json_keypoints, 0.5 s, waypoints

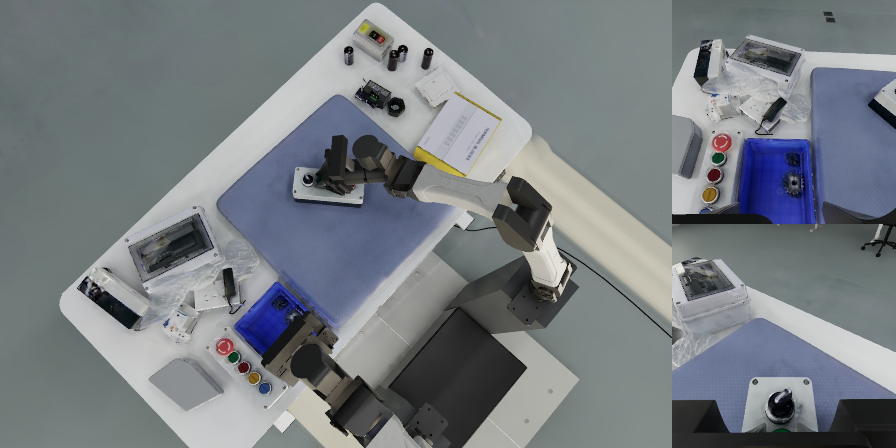R 567 -52 118, 71 56 -42, 62 -79 0, 25. L 339 252 252, 78 0 -63, 2 -100 2, 73. Camera 268 211 1292, 16 -17 -97, -73 -68 0
{"right": {"points": [481.2, -118.9, 169.2, 552.9, -34.1, 118.3, 580.8, -69.9, 118.4]}, "left": {"points": [245.5, 251.8, 327.3, 339.5, 205.5, 252.4, 337.6, 299.0, 250.6]}}

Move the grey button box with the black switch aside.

{"right": {"points": [478.8, -120.5, 207.8, 558.3, -46.7, 155.5, 570.4, -62.5, 155.5]}, "left": {"points": [245.5, 251.8, 327.2, 339.5, 205.5, 252.4, 337.5, 299.0, 250.5]}}
